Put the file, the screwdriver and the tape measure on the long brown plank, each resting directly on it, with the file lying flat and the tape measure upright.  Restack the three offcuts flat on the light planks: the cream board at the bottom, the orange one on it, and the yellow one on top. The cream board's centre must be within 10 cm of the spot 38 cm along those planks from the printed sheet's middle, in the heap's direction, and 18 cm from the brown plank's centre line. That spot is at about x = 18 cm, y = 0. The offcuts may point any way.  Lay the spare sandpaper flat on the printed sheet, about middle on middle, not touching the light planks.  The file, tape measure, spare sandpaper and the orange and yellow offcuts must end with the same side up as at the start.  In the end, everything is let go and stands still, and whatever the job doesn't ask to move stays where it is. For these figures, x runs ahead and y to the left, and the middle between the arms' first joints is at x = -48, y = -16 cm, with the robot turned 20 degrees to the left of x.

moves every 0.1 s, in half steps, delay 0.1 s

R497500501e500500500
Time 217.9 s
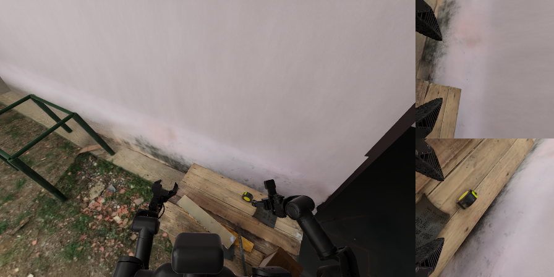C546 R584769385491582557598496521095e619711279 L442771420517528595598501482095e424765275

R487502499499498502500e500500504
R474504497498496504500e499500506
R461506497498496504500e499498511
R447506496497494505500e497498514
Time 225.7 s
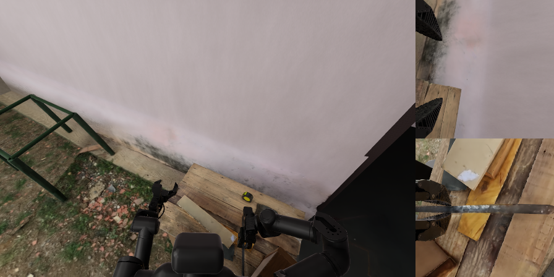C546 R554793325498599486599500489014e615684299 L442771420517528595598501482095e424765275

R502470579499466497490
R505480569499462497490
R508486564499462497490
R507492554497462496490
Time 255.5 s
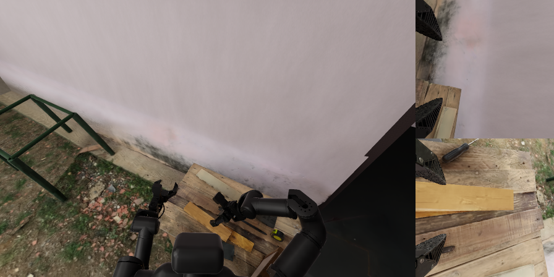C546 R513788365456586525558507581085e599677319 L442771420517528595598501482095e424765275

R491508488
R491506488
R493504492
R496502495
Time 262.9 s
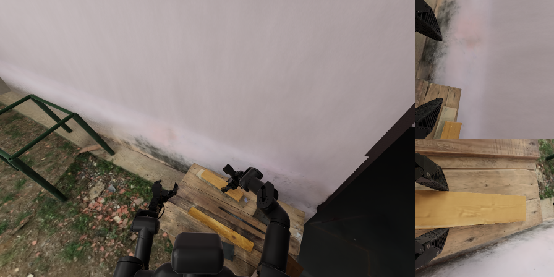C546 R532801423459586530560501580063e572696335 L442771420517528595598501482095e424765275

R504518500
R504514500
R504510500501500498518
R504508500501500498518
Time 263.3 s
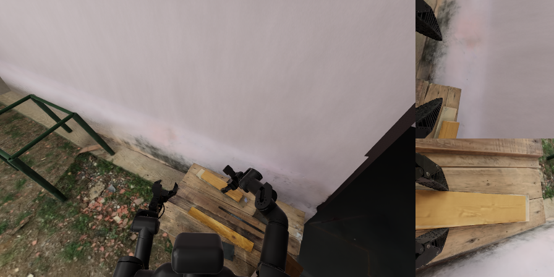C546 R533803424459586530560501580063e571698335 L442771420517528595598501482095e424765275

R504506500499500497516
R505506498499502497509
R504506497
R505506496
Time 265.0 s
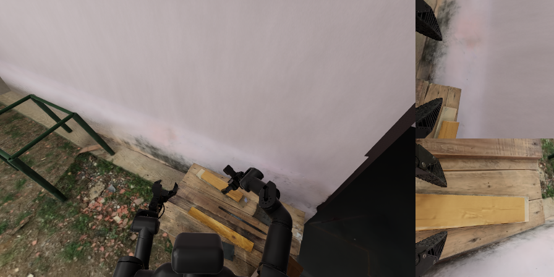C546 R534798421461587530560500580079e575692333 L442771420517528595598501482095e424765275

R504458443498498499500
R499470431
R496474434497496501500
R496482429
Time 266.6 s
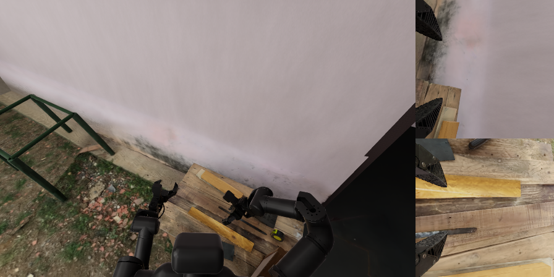C546 R531791366460590518554507584079e603675313 L442771420517528595598501482095e424765275

R493510467
R491510463
R493510467
R494508474
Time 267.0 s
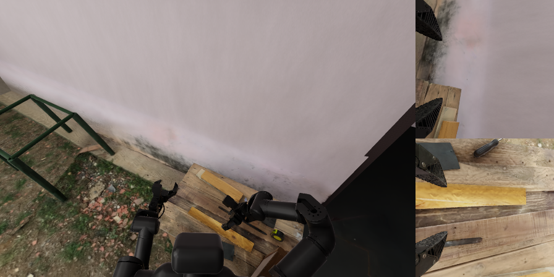C546 R530793359461590517553507584079e604675312 L442771420517528595598501482095e424765275

R494508478
R496504486
R494504490
R494506490
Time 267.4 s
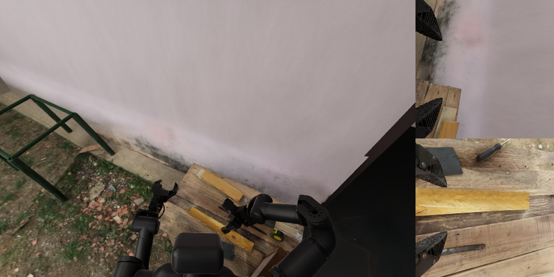C546 R529794356461590517553507584079e605676312 L442771420517528595598501482095e424765275

R494508485
R496510486
R495508488
R497504494
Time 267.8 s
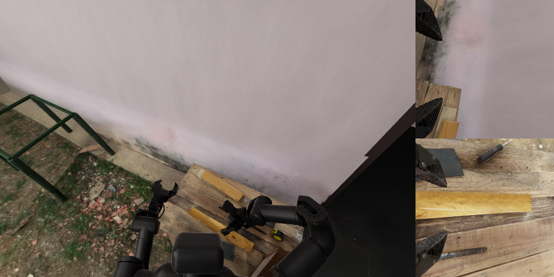C546 R528796354461590517553507584079e605677312 L442771420517528595598501482095e424765275

R496500498
hold
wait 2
R495518493498498499500
R493534487
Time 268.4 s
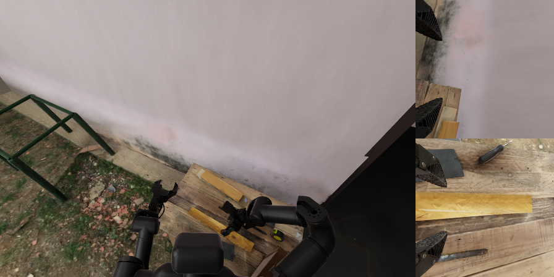C546 R528796354460590517553508584079e605678312 L442771420517528595598501482095e424765275

R497534489
R498530492
R497526496500498500500
R497524496
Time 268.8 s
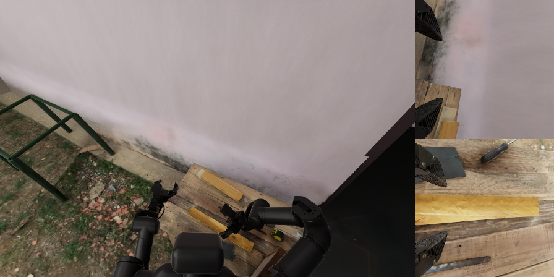C546 R527802352460590516552508585079e604681314 L442771420517528595598501482095e424765275

R497520496
R499512497
R500510500
R498512504
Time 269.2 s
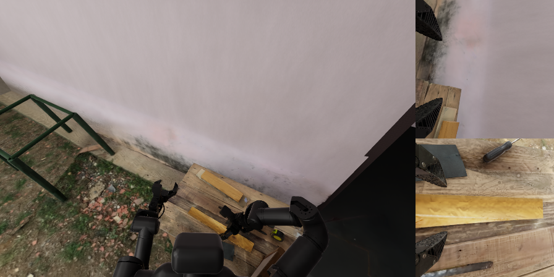C546 R526805351460590516552508585079e603683316 L442771420517528595598501482095e424765275

R497516501
R497514501
R499508502500500500460
R498504504500500500460
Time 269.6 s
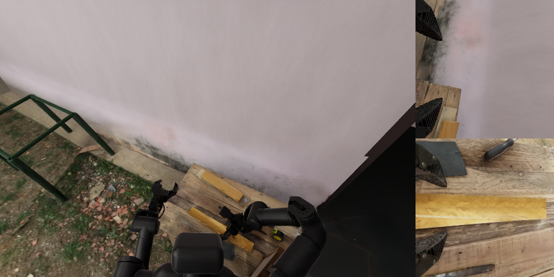C546 R526808351460590515552508585077e602684317 L442771420517528595598501482095e424765275

R498502504500500500460
R499500502502500501460
R499500502500500500460
R500500500500500500460
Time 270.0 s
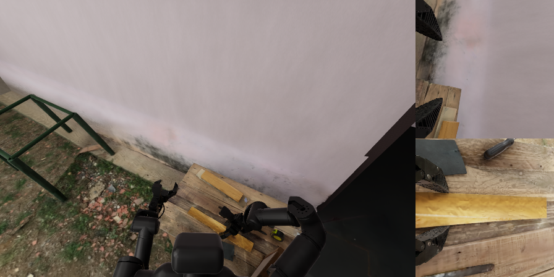C546 R526808352460590516552508585058e602685317 L442771420517528595598501482095e424765275

hold
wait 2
R500490500
R500482500
R499462506
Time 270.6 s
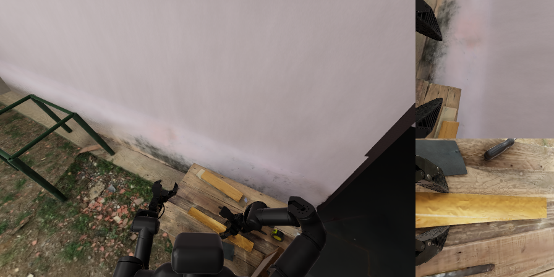C546 R526808351460591516552508585058e602684316 L442771420517528595598501482095e424765275

R498446512
R498452524
R497464530
R499482518
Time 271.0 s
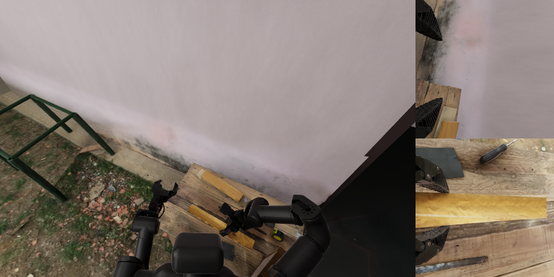C546 R526800353460591515552508585058e603680315 L442771420517528595598501482095e424765275

R499492511
R498496504
R498496504
R498496504
R498498504
R498498504
hold
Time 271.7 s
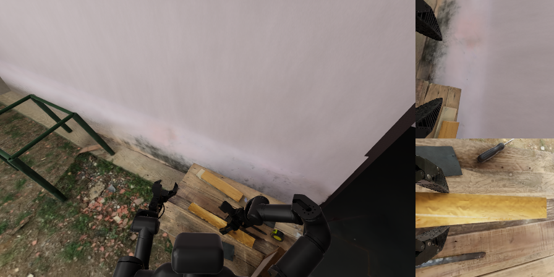C546 R526799355460590516552508585058e603679315 L442771420517528595598501482095e424765275

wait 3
R499492513501502498490
R502486526
R506480551504502497490
R509480567
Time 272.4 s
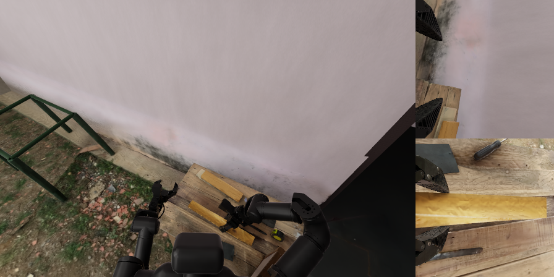C546 R526797358461591516553508585058e602677316 L442771420517528595598501482095e424765275

R508480568
R507484570504502497490
R508488573504504497490
R508488573504504497490
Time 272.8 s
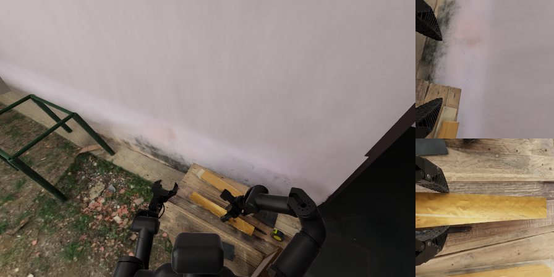C546 R528794370462591518554506584058e598676319 L442771420517528595598501482095e424765275

R506494547
R506496547
R507498558501504498490
R511494575504506497490
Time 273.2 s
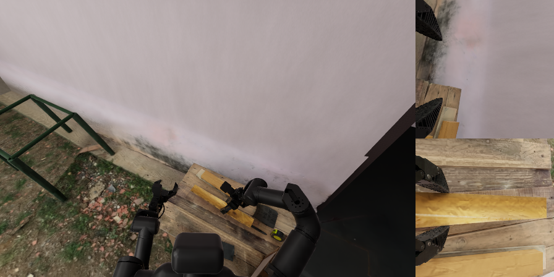C546 R529791384463591520556504583058e593675323 L442771420517528595598501482095e424765275

R504498546
R506500547
R507500558501502498490
R510498577505504496490
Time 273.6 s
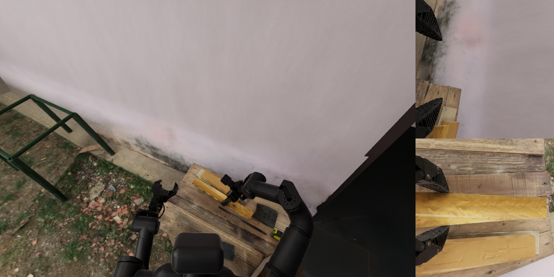C546 R530790395464591522558503582058e588677327 L442771420517528595598501482095e424765275

R505500549
R506504547
R508506559501502498490
R509506571
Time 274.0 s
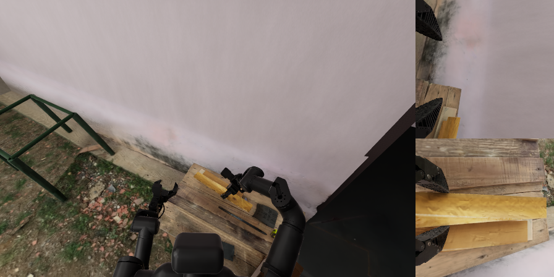C546 R532790407465591524559501581058e581679331 L442771420517528595598501482095e424765275

R503506548
R505514537
R506520535
R505522532
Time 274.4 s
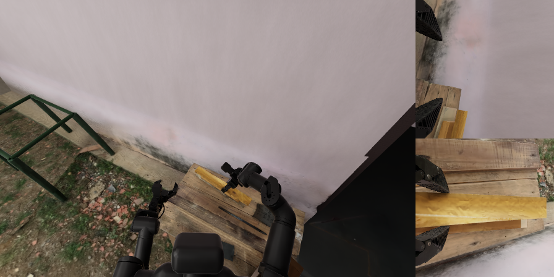C546 R532791418465590525559501580058e574684334 L442771420517528595598501482095e424765275

R504520525501502498490
R505518519
R505514512
R506516506
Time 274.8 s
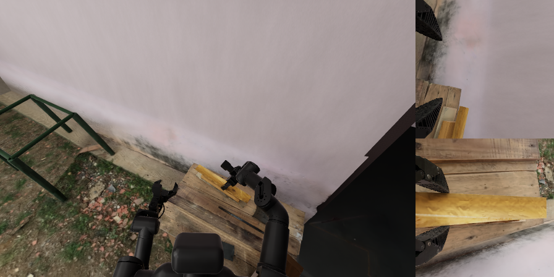C546 R533793423466590526560500580058e569689336 L442771420517528595598501482095e424765275

R505518503
R504520500
R504520497
R505516498
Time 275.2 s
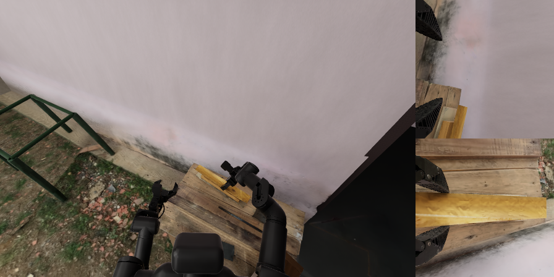C546 R533796424466590526560500580058e567692336 L442771420517528595598501482095e424765275

R505512498499500497519
R504508500499500497519
R505506498499500497517
R506506497498500499509e508508498
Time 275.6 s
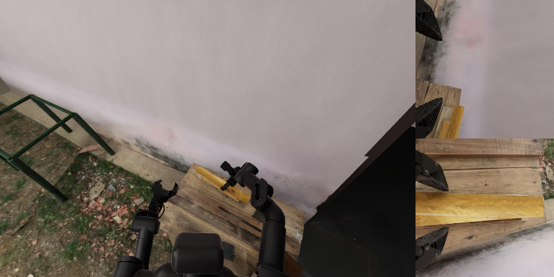C546 R532797424466590526560500580070e566693337 L442771420517528595598501482095e424765275

R506506497e508508498
R502506496
R504504497
R503502499
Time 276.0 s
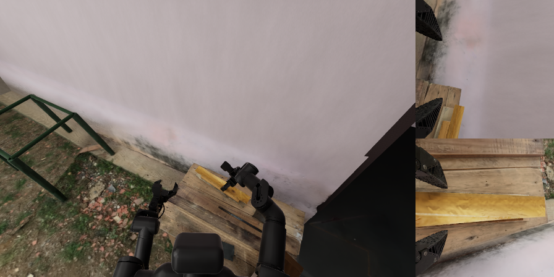C546 R533797424466591525560500580075e567694336 L442771420517528595598501482095e424765275

hold
hold
hold
hold
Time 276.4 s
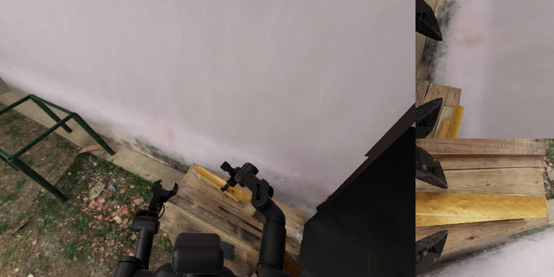C546 R533798424466591525560500580075e567694336 L442771420517528595598501482095e424765275

R504486497
R506472497
R499452481503496499500
R488440464503494499500
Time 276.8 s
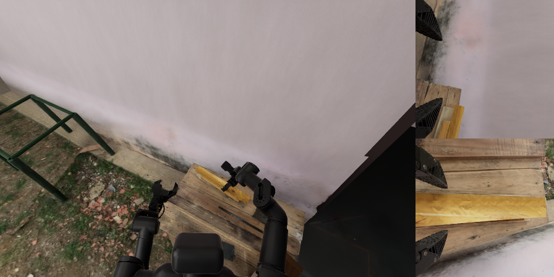C546 R534795422467591525560500580075e569691336 L442771420517528595598501482095e424765275

R476450448500490500461
R468466446501488498461
R464478437499486497466
R477484460498492499483
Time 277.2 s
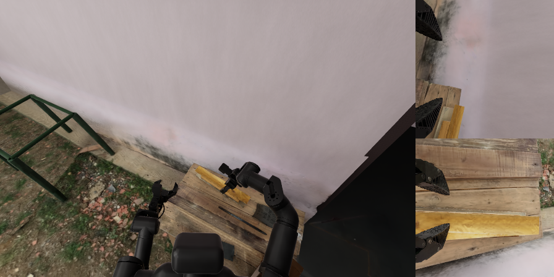C546 R529788412466591523554499584047e577681333 L442771420517528595598501482095e424765275

R476488464499490497495
R469492449500486496500
R459494434499482497500
R477494460501490498500
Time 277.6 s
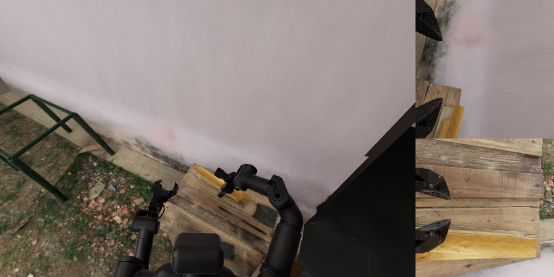C546 R523786402466592519546499589038e579676331 L442771420517528595598501482095e424765275

R478496461499488497500
R470496447497484496500
R462498436498480495500
R477498460500486496500
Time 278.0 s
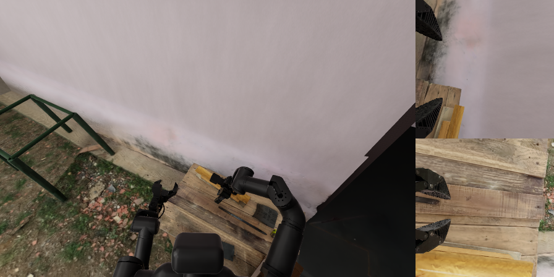C546 R517785392467593515538499593038e580673330 L442771420517528595598501482095e424765275

R475500459499486497500
R469500449500482496500
R461502435498476495500
R475500459499484497500
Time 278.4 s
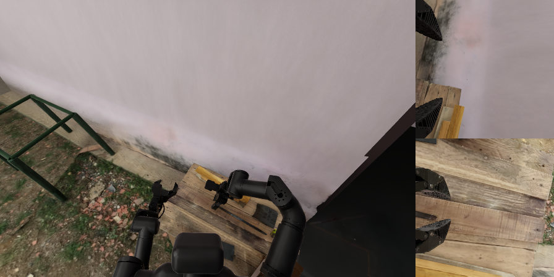C546 R512786382468594511527498596038e579671330 L442771420517528595598501482095e424765275

R475500459499486497500
R467500448498482495500
R458502436498478495500
R471500461499486497500
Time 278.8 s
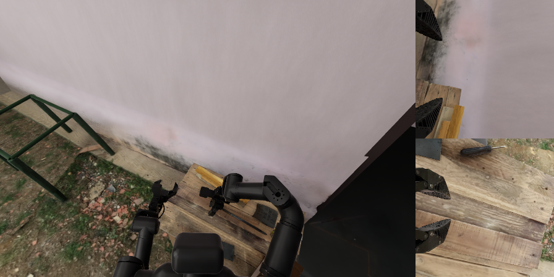C546 R506786372469595506515499599038e576669331 L442771420517528595598501482095e424765275

R475502459499488497500
R469502449500484496500
R457504433499480497500
R473502458499488497500
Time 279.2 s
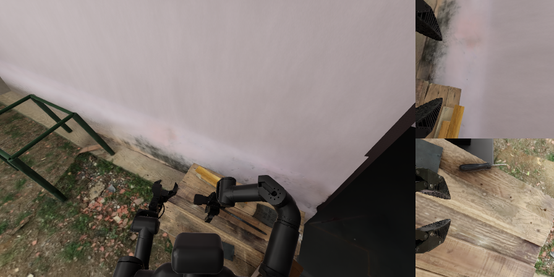C546 R500787362471596502505499600038e572668332 L442771420517528595598501482095e424765275

R474506456499490497500
R466508449499488497500
R459510434499486497500
R473508458499492497500
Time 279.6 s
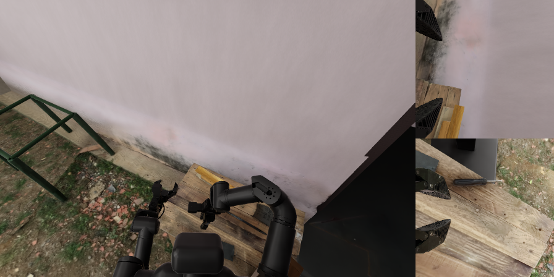C546 R494788353473596500497499600038e568667333 L442771420517528595598501482095e424765275

R477510462498492499500
R478514465500494500500e492524510
R478514461498494499500e492530510
R478512465
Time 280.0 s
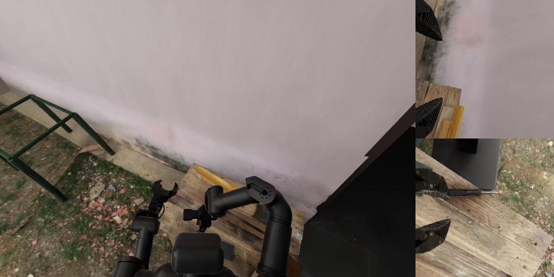C546 R490790346474597499492499600038e564669334 L442771420517528595598501482095e424765275

R482510474498496499500
R488508477
R493504487e503518504
R494506490e507524504
